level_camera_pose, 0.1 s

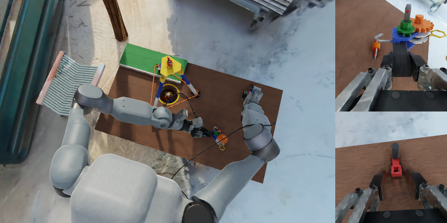R 491 1379 458, 24 75 61, 93 0 -37, 38. L 220 1283 190, 83 52 -19, 6 -41 -91, 24. Camera 1541, 0 97 24, 100 0 0
R623845364524575561593500463038 L555821297583552481506459409024

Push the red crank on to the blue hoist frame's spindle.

R623845365525575562593499463000 L555821298583553481506459409000
